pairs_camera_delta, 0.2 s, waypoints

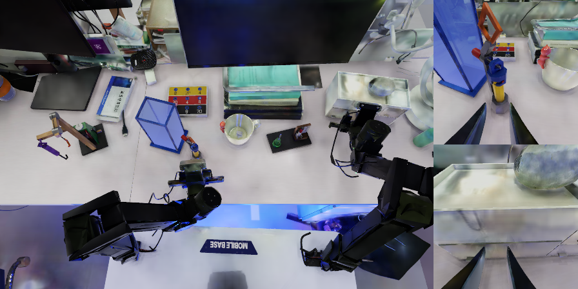R 475 -103 899, 20 -67 72, 98 17 -12, 27. L -68 58 841, -7 -76 65, 100 -9 0, 29. Camera 866, -4 -38 -92

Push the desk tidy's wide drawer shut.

R: position x=-2 y=-2 z=+5 rotation rx=-0.3 ry=-1.0 rz=-0.6 grip=+1 | L: position x=+0 y=+0 z=+0 grip=+1
